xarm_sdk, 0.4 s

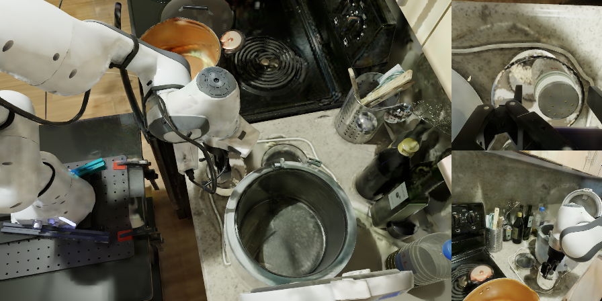R 419 -7 94, 0 0 -100, -4 100 0, 71. Camera 361 -405 989, 8 43 -90, 98 -18 0
arm.set_servo_cartesian([418.8, -6.6, 94.3, -179.7, -0.1, -177.5])
arm.set_gripper_position(689)

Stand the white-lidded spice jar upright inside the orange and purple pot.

arm.set_servo_cartesian([417.4, -7.1, 97.3, -179.8, 0.2, -177.5])
arm.set_gripper_position(697)
